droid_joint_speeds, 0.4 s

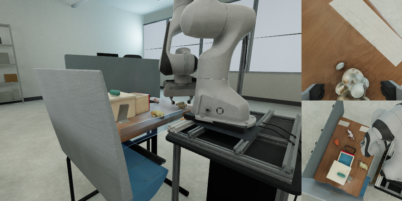R joints -38 26 9 -170 17 197 38, 229 -154 32, 0 -3 -100, -64 -77 2, 78. Camera -238 576 229, 68 -70 -22, -72 -70 0

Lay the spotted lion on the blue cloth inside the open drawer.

[0.02, 0.04, -0.01, 0.02, 0.02, -0.03, 0.00, 0.07]
